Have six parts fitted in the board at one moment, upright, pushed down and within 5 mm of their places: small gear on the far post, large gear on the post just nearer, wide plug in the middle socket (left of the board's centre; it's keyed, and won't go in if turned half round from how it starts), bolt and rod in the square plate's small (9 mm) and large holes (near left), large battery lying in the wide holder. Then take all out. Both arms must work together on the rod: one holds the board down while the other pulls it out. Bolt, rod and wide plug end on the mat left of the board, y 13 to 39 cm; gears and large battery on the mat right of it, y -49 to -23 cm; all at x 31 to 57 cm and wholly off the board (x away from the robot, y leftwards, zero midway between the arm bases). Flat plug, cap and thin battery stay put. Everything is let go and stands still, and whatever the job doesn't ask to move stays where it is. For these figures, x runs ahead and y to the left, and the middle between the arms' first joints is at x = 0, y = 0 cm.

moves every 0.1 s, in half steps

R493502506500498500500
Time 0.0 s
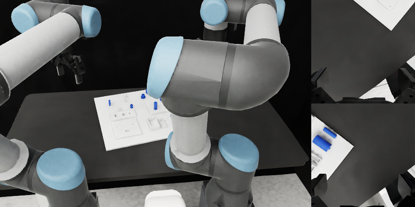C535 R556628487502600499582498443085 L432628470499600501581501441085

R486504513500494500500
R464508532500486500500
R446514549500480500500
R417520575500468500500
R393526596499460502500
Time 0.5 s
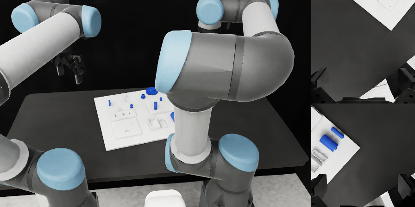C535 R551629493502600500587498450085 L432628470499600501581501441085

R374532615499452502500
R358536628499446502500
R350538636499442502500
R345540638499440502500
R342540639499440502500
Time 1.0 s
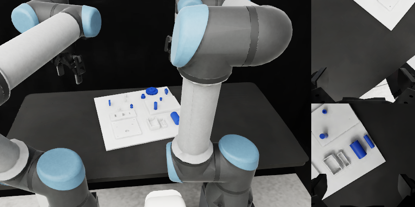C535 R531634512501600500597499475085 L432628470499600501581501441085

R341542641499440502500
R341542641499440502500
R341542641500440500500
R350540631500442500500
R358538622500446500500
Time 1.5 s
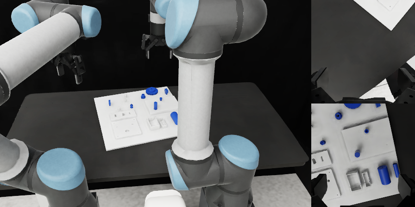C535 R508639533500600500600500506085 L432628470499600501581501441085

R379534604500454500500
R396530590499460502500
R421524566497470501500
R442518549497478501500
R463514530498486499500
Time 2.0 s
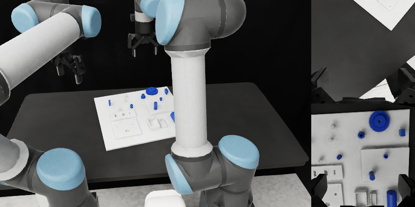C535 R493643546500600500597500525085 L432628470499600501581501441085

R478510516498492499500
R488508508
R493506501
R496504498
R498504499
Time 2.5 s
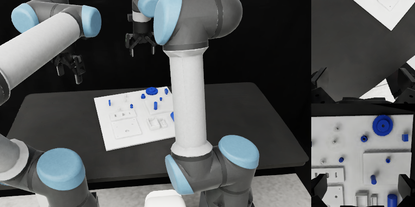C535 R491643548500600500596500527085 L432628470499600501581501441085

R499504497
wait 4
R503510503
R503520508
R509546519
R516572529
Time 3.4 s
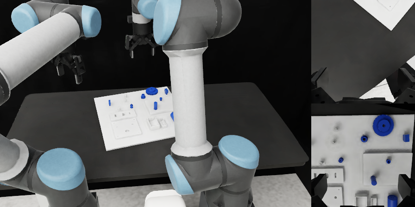C535 R491646548500600500596500528085 L432628470499600501581501441085

R524610545
R530642557500498500500
R536668568
R540686574
R540686574
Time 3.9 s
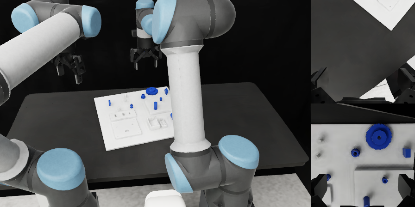C535 R495667557500600499596500529085 L432628470499600501581501441085

R539680571
R535656561502498501500
R530634552
R523602538
R517576527
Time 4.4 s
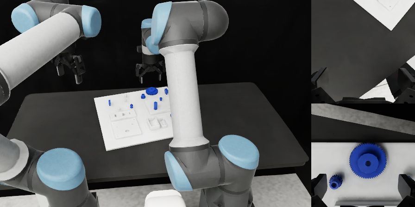C535 R500689565500600500596500530085 L432628470499600501581501441085

R512550518
R507530509
R505516504
R503508503
R504504502
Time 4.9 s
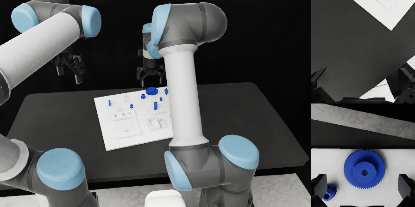C535 R500694567500600500595500530085 L432628470499600501581501441085

R504502502
hold
hold
hold
hold
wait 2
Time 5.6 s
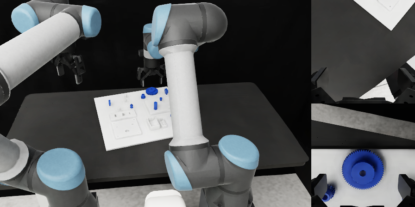C535 R501694567500600500596500529085 L432628470499600501581501441085

R500502500498500499463
R500504500498500499463
R500512500498500499463
R500518500
R500526500500500500474
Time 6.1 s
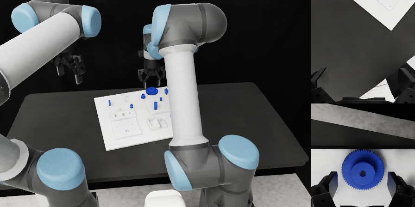C535 R501695567500600499596500529054 L432628470499600501581501441085

R499530502500500500488
R500528500500500500494
R500522500500500500494
R500514500500500500491
R500508500500500500491
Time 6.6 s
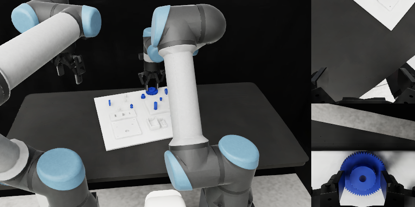C535 R501699567500600499596500529043 L432628470499600501581501441085

R500504500500500500493
R500502500500500500495
R500500500500500500495
hold
R500500500500500500495
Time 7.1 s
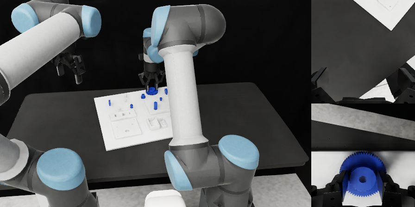C535 R501699567500600499596500529036 L432628470499600501581501441085

R500498500500500500495
R500498500500500500464
R500498500500500500465
R500498500500500500467
R500498500500500500468
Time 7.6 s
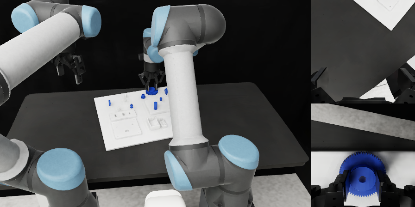C535 R501699567500600499596500529031 L432628470499600501581501441085

R500498500500500500469
R500498500500500500469
R500488500500500500469
R500478500
R496456498
R491436496
R464432478504500502490
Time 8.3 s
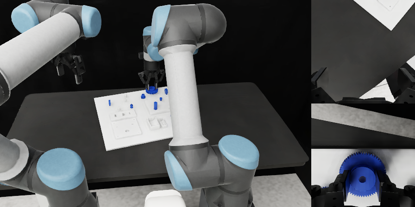C535 R501696566500600499596500529031 L432628470499600501581501441085

R437434460
R397450431506500502490
R368464408507500503490
R355478398507500503490
R352486395507500503490
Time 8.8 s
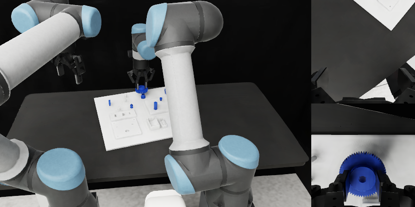C535 R486691556499600501596500530031 L432628470499600501581501441085

R368498406507500503490
R386508420506500502490
R418516443
R445520461
R466514477
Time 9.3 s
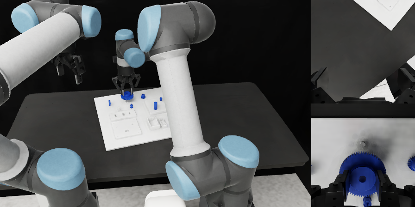C535 R471692545498600503596501530031 L432628470499600501581501441085

R481512488
R490506493
R494504498
R496502498
hold
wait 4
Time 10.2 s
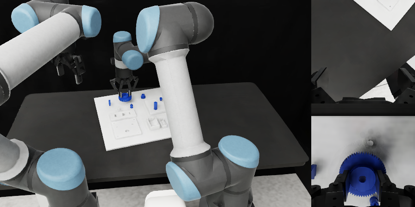C535 R469694544498600503596501530031 L432628470499600501581501441085

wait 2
R500502500
R501502498
R501504498
R500506500
R500506500
R500506500
R499506502
R499506502
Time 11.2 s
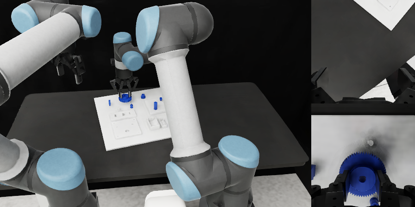C535 R469694544498600503596501530031 L432628470499600501581501441085

R498508504
R498508504
R498508504
R499506502
R500504500
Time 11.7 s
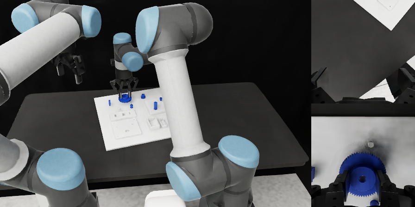C535 R469695545498600504596501530031 L432628470499600501581501441085

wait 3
R499506502494500498490
R499512502489500495490
R499516502491500496490
R499520502493500497490
R499518502
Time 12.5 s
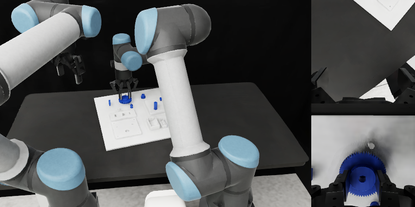C535 R469697545500600500596500530031 L432628470499600501581501441085

R499516502
R499512502
R499508502
R499504502
hold
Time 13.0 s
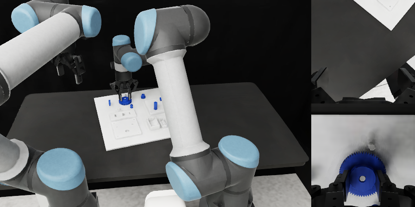C535 R469699545500600499596500530031 L432628470499600501581501441085

hold
hold
R500502500500500500517
R500502500500500500517
R500502500500500500517
R500502500500500500517
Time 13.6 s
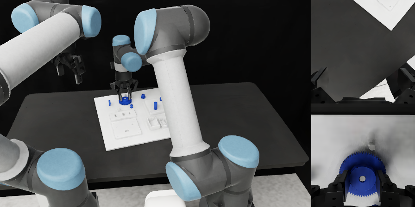C535 R469699545500600499596500530040 L432628470499600501581501441085

R500502500500500500515
hold
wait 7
R500488500
R500476500
R502456501
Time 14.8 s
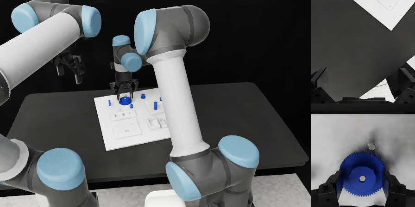C535 R469699545500600499596500530048 L432628470499600501581501441085

R501438503
R522434514502500501482
R544436524502500501482
R582452538502500501482
R611464550
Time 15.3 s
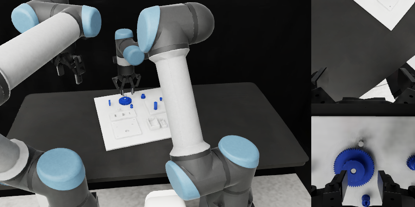C535 R474692547500600499596500529034 L432628470499600501581501441085

R618484551503500499493
R616500550
R590512539
R564520528
R539514517
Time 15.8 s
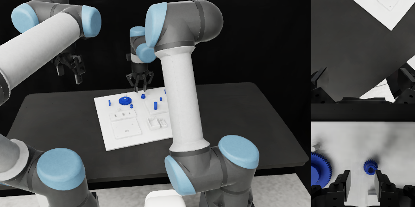C535 R488692553501600500596500529030 L432628470499600501581501441085

R522512510
R513506506
R507504503
R506502502
R504502502
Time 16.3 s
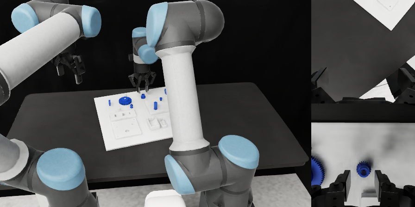C535 R490693554501600500596500529030 L432628470499600501581501441085

hold
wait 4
R498510499
R498520499
R498528499
R498534499
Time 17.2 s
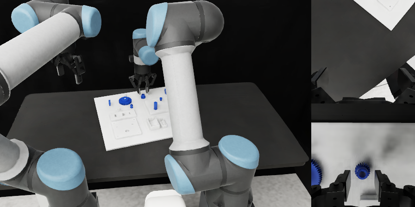C535 R491695554501600500596499529030 L432628470499600501581501441085

R498530499500500500493
R498524499500500500493
R498514499500500500490
R498508499500500500490
R498504499500500500493
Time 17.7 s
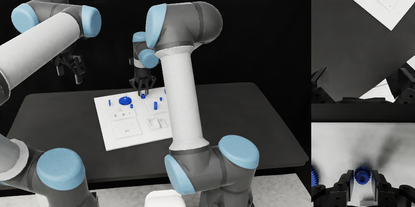C535 R491699554501600500596499529022 L432628470499600501581501441085

R498500499500500500495
R498500499500500500495
hold
R500498500500500500495
R500498500500500500495
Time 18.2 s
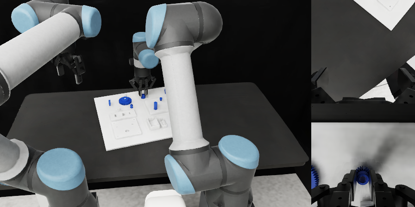C535 R490699554501600500596499530017 L432628470499600501581501441085

R500498500500500500483
R500498500500500500484
R500498500500500500485
R500498500500500500486
R500498500500500500486
hold
R500488500
R500478500
R496458500
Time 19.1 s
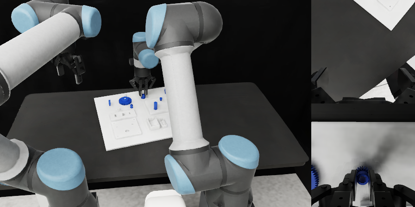C535 R490699554501600499596499530014 L432628470499600501581501441085

R493438501
R465434505504492502490
R439434504506488502490
R408450506507480503490
R384466506509476504490
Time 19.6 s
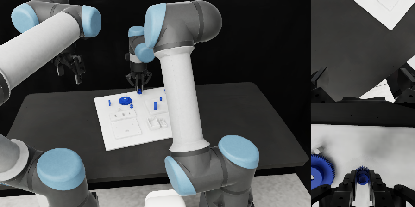C535 R484691554500600501594499534014 L432628470499600501581501441085

R386486507509476504490
R393506506507478503490
R420518504506484502490
R444524504504488502490
R466518503502492501490
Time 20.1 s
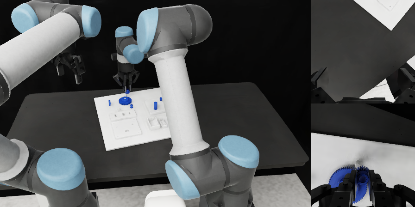C535 R471692554499600504590499543014 L432628470499600501581501441085

R481512503
R490506502
R497502503
R498500504
hold
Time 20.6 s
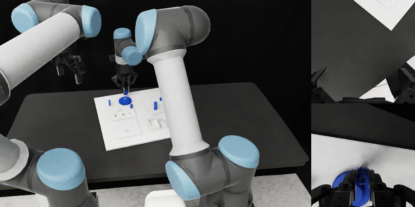C535 R469694554499600504590499544014 L432628470499600501581501441085

hold
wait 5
R500502500500504500490
R500504500
R500506500
R500506500
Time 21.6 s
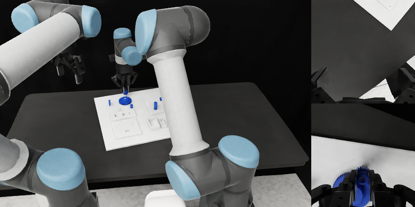C535 R469694555499600504590499543014 L432628470499600501581501441085

R500508500
R500508500
R500508500
R500510500
R499510502
